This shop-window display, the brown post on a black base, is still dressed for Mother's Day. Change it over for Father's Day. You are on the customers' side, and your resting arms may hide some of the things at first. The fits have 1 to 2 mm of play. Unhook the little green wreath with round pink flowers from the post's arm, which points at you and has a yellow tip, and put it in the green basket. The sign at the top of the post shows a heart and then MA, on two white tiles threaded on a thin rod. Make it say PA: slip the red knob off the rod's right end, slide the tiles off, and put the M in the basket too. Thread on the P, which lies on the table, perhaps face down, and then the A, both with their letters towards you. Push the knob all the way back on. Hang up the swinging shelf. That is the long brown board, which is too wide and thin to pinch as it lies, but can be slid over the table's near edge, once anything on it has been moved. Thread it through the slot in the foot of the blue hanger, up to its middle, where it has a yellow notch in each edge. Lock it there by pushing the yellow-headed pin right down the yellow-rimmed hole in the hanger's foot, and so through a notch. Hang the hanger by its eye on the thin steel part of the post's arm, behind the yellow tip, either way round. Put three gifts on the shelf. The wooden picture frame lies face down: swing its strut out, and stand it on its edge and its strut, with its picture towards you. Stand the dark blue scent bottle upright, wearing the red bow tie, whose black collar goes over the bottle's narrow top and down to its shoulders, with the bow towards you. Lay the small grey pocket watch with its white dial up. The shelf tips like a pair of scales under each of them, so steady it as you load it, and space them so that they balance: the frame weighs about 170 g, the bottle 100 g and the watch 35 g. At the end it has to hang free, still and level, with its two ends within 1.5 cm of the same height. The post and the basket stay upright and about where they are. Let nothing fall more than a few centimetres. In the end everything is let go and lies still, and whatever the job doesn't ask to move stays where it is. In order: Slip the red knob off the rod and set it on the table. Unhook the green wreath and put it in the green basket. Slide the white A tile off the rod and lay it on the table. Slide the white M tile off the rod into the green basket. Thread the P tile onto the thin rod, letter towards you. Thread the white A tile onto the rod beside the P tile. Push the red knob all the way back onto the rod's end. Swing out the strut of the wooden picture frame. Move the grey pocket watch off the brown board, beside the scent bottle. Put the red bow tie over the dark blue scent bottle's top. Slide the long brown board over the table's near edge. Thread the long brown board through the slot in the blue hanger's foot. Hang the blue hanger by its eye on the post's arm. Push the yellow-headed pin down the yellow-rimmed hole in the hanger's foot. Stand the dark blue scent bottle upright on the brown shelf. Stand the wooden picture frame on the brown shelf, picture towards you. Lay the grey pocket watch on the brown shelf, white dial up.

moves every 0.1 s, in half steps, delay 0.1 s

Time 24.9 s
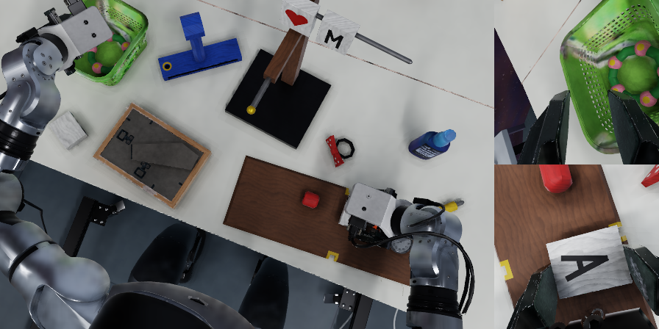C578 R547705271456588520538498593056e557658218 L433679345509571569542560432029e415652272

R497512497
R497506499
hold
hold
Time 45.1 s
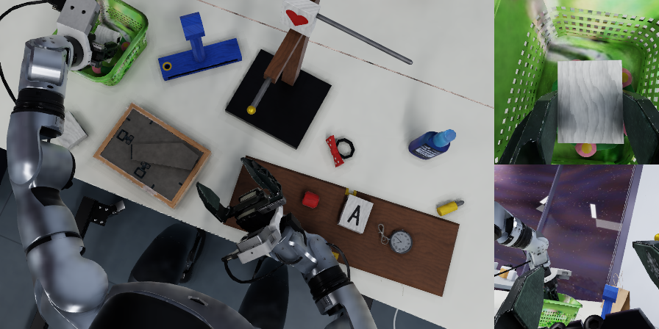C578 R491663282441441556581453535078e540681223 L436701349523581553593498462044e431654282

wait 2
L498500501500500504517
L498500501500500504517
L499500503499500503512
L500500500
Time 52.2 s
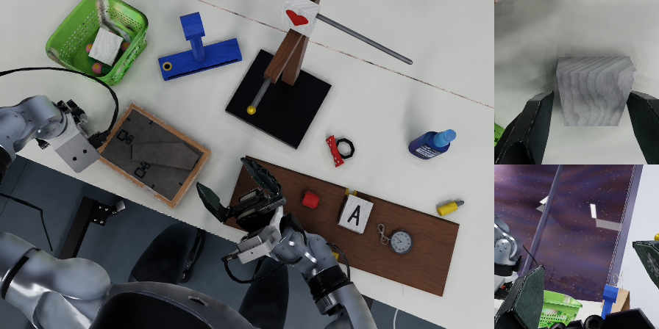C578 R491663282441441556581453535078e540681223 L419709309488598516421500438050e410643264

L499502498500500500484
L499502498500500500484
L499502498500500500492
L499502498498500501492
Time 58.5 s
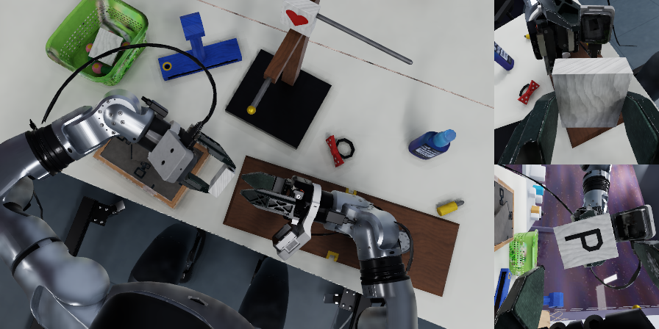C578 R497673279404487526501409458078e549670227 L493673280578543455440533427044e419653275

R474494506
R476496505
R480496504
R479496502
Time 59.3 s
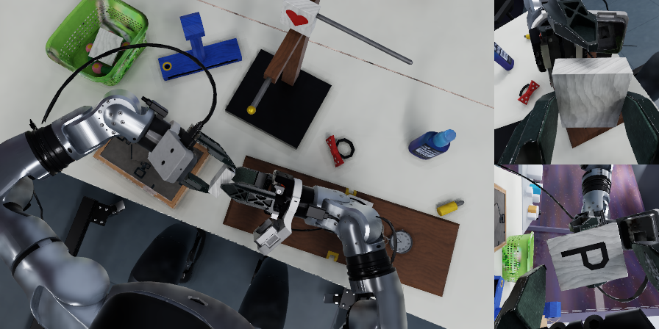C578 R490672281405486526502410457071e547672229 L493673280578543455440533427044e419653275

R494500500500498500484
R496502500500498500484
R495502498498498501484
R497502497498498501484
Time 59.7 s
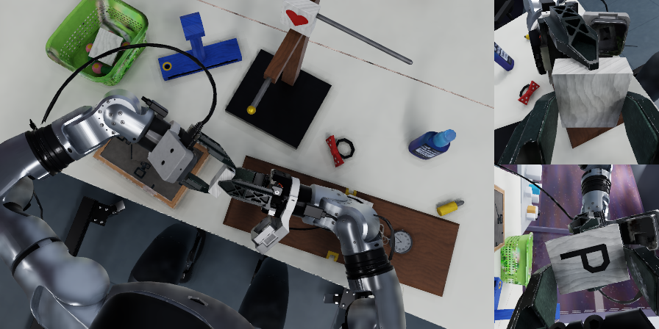C578 R490672281404486526502410457056e547672230 L493673280578543455440533427044e419653275

R497502497498498501492
R497502497498498501492
R497502497498498501492
hold
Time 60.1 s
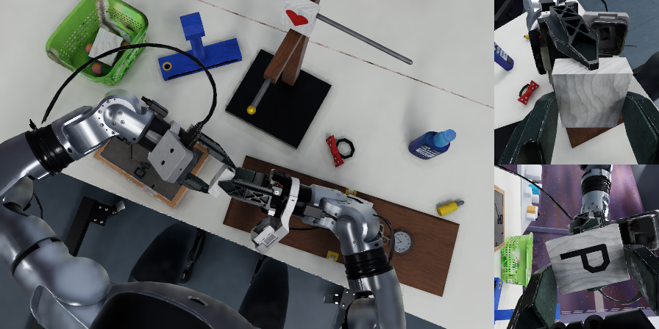C578 R490672281404486526502410457056e547672230 L493673279578544455439532427044e419653275

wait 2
L501500502500498500521
L500500500500498500521
L501500502500498500515
R504496505
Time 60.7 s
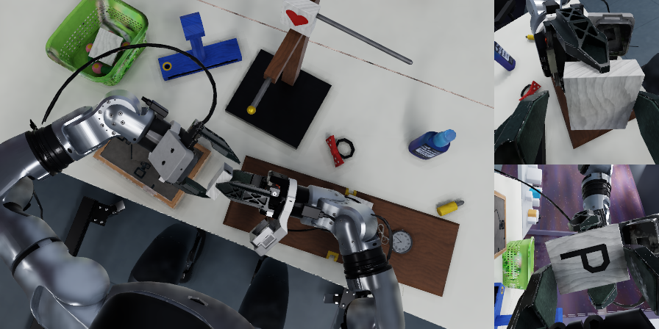C578 R489672280404486524503409459056e546672230 L493673280578543455440533427063e419653275

R504496505
R504498505
R503498503
R526494505501510502490 L475490514
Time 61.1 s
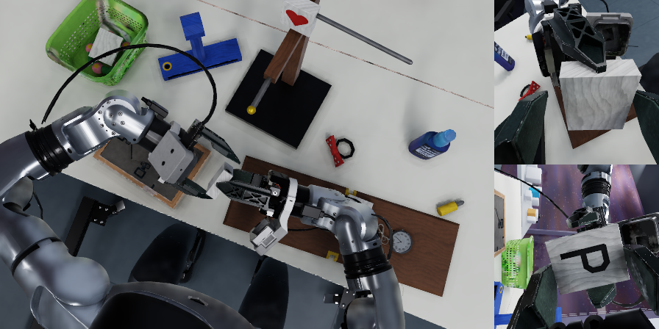C578 R489672280404485525503409458056e547672229 L493673279578543455440533427063e418652274

R547490505497516503490 L453478527498496501500
R545488504497514503490 L453474529
R546474508494520507490 L467486530494484496500
R555466515493528509490 L476502531490470495500
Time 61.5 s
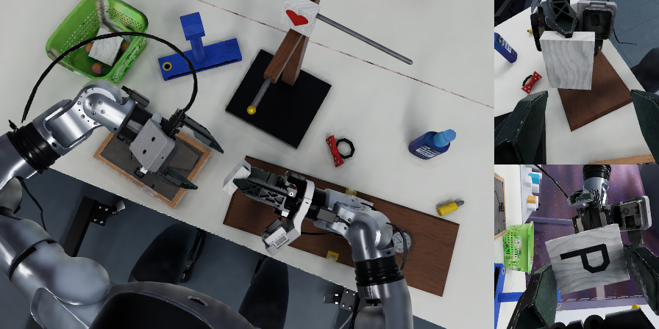C578 R497670282407485535500408460056e549670226 L486670284579543457442531425063e416650272

R546472512494524507490 L482506526490474497500
R547466516495524509490 L488504524492472497500
R556464517492530507490 L488506524490470495500
R551470514494526507490 L487506520490474497500
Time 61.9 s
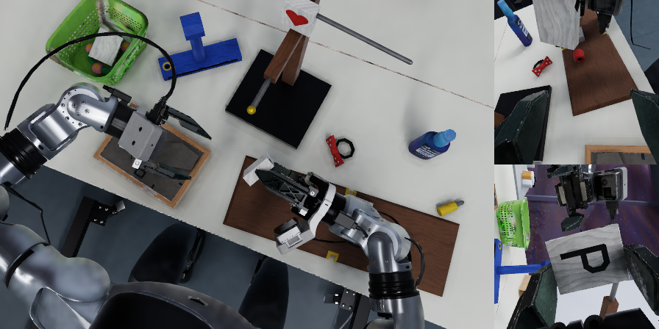C578 R507666285415484551496406465056e552668221 L483673289586541471459525413063e413648269

R551466514495526509490 L489504521492474497500
R559464518493528509490 L486506525490468497500
R553470514494526507490 L487508520492472497500
R554468517494526507490 L487506522490472495500
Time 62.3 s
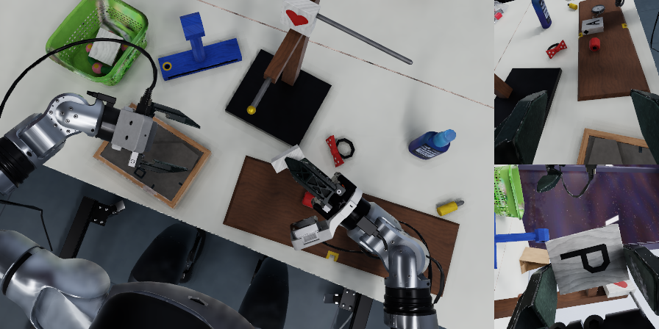C578 R516660288426483565495405470056e554665216 L480674293591539484475520405063e410646266

R561466519492530507490 L486508525490468495500
R553472516494526507490 L485510521491472499500
R556470517493528509490 L493506509496486500500
R561468519492532507490
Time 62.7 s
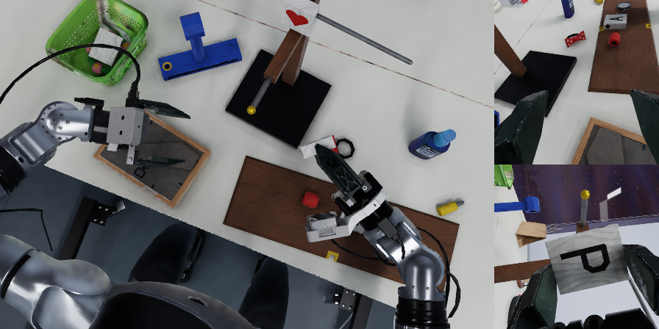C578 R525656291437484576494403475056e556662213 L478675297593537496490516402063e409644264

R553472516494526507490
R556470517494528507490
R564468520492532507490
R553474516493528505490
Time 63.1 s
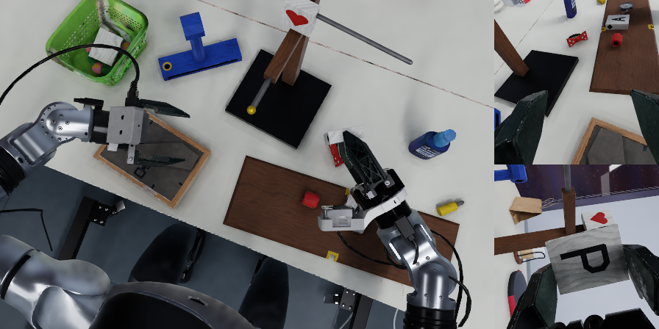C578 R535651294453486587493402481056e556660212 L478675297593537497490516402063e409644263

R551474514494528507490
R557472519492534507490
R569466522490540508490
R570466524488542509490
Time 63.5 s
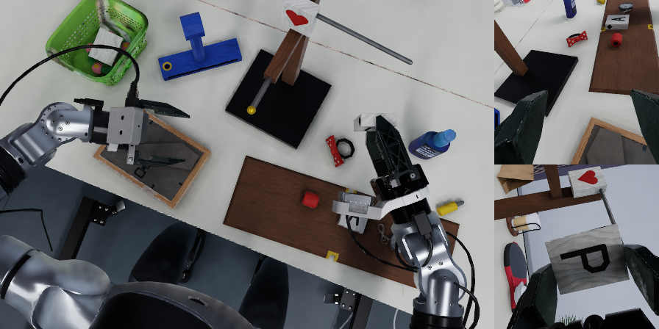C578 R543647297467488594494401486056e557658211 L478676296593537497490516402063e409644263

R565466524490544508490
R560468522490542508490
R542478514493530505490
R537484511493526505490
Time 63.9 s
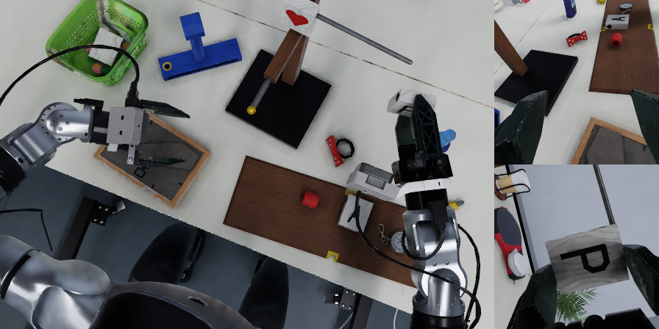C578 R554641301493494600497400493056e558656213 L478676296593537497490516402063e409644263

R533488513493524503490
R531486514494524502490
R525492509494520502490
R513496510496516500490
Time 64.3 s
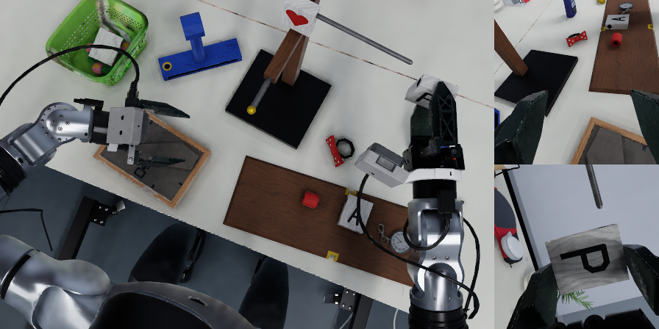C578 R558639304505497600500400497056e558655216 L478676296593537497490516402063e409644263

R504496511497512499490
R499494513499510496490
R498496512499512496490
R496494512499512496490
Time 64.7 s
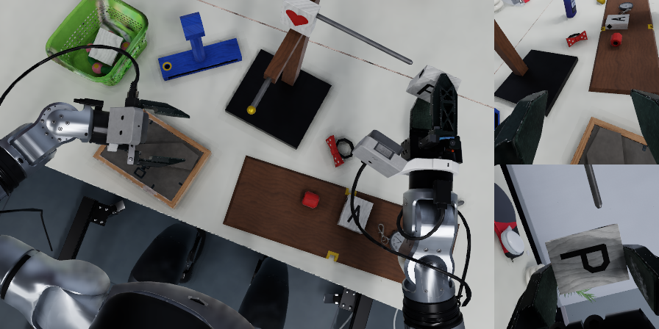C578 R558638306510499599502400499056e557655219 L478676296593537497490516402063e409644263

R499496509499510496490
R503496503500506496490
R504498500500504496490
R504496499502502495490
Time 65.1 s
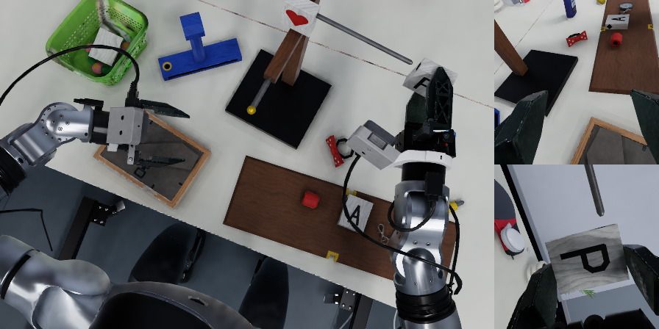C578 R557638307514500599503400500056e557656221 L478676296593537497490516402063e409644263

R504496499502502495490
R504494499502502493490
R504494499
R502496499
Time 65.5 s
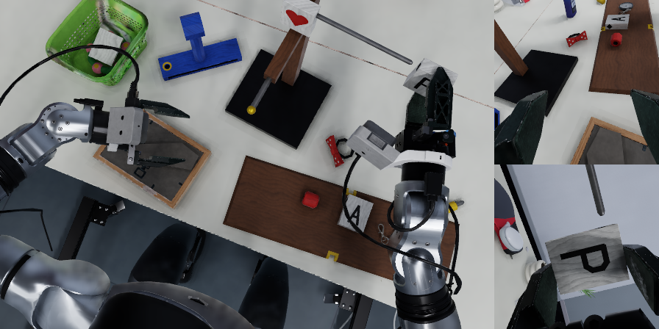C578 R557638307514500599501400500056e557656221 L478676296593537497490516402063e409644263

R502496499
hold
hold
R496498501
R493498505502502499490
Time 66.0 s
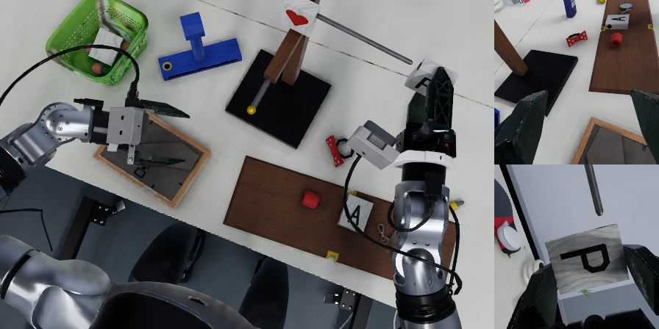C578 R557637307514499599500400499056e557656222 L478676296593537497490516402063e409644263

R490500506
R486504508
R487504505
R487504505
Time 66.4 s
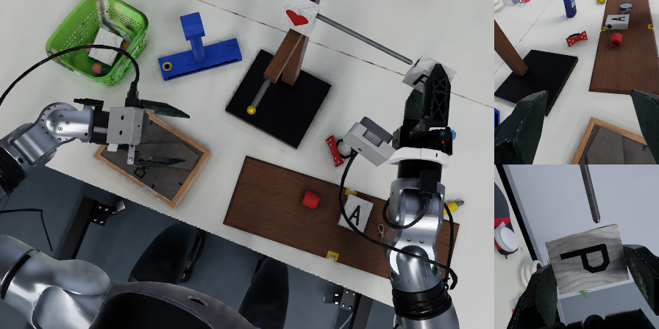C578 R556637308516498599499400498056e557656223 L478676296593537497490516402063e409644263

R487504505
R488504507
R486504508
R480504510
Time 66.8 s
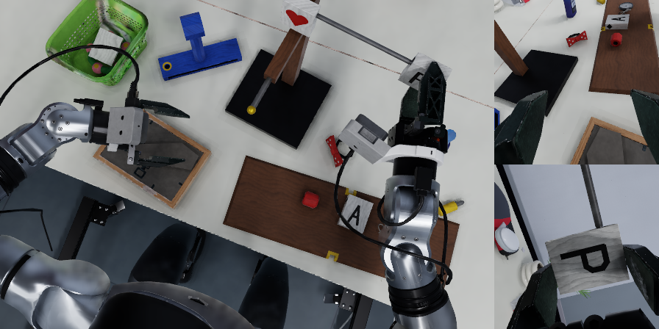C578 R555637309517499599500400499056e556656224 L478676296593537497490516402063e409644263

R481502507
R478502509
R481502507
R483502507
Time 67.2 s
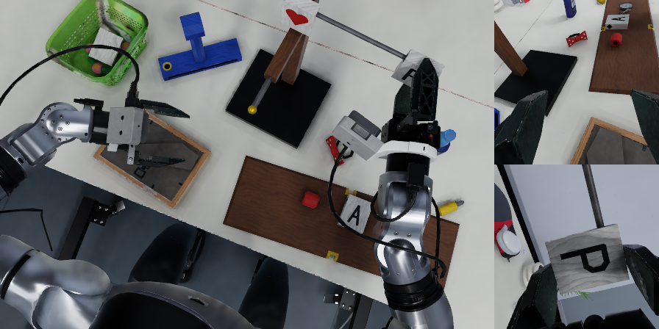C578 R553637310516499599499400499056e556657226 L478676296593537497490516402063e409644263

R490502502
R494500502
R494500502
R494500502
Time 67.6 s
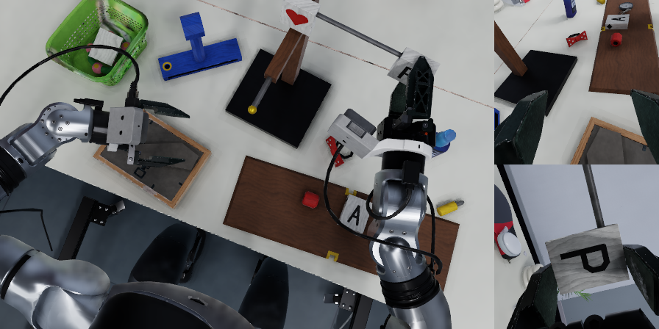C578 R552637311516499599499400499056e556657227 L478676296593537497490516402063e409644263

R494500500
R496500500
hold
hold
R477500511
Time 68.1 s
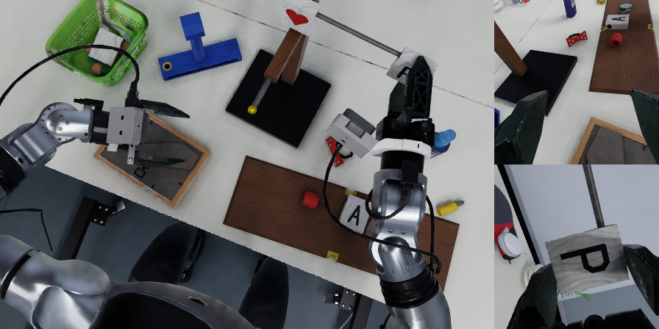C578 R552637311516499599499400499056e555657228 L478676296593537497490516402063e409644263

R456500524501498497490
R442502533
R442502533499498498490
R466502522
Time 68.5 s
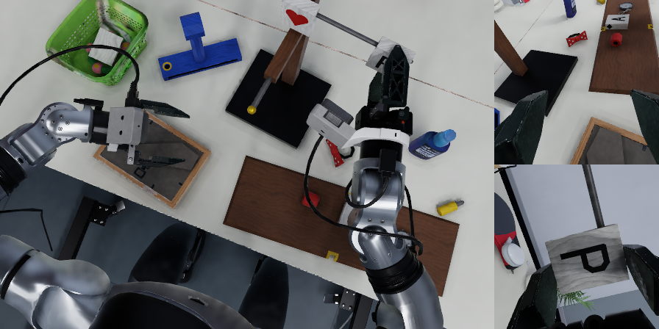C578 R544637315514499599499400499056e553658233 L478676296593537497490516402063e409644263

R471502520
R473500519
R469502521
R484502513
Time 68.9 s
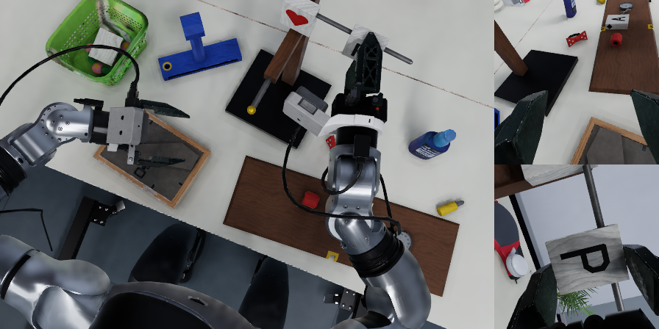C578 R536637319513499599499400499056e550658239 L478676296593537497490516402063e409644263

R487502511
R487502511
R485502512
R489502511
